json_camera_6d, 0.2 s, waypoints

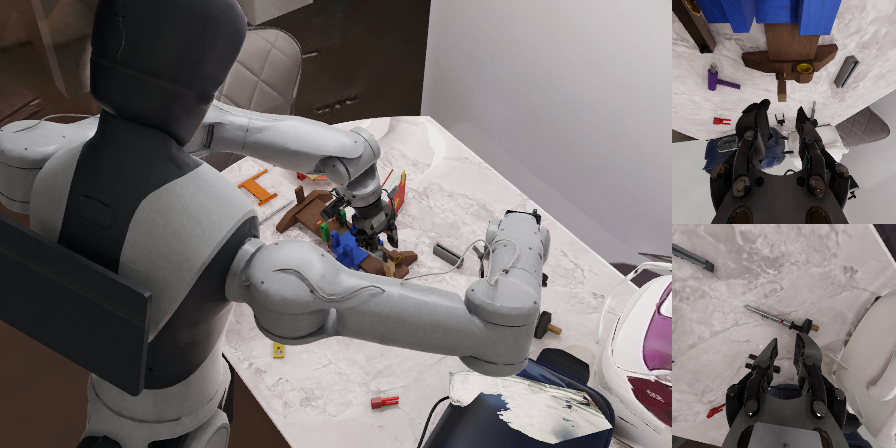R 368 124 1647, 24 36 90, 94 13 -30, 23. L 103 53 1716, 31 73 60, 70 -61 38, 32. Camera 1398, 0 -69 -72
{"right": {"position": [0.368, 0.124, 1.647], "rotation": [0.225, -0.923, 0.311, 0.944, 0.128, -0.304], "gripper": 0.023}, "left": {"position": [0.103, 0.053, 1.716], "rotation": [-0.641, -0.305, 0.704, 0.701, -0.606, 0.376], "gripper": 0.032}}

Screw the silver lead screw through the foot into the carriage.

{"right": {"position": [0.383, 0.135, 1.652], "rotation": [0.362, -0.865, 0.348, 0.893, 0.215, -0.397], "gripper": 0.025}, "left": {"position": [0.103, 0.054, 1.716], "rotation": [-0.642, -0.304, 0.704, 0.700, -0.607, 0.376], "gripper": 0.032}}
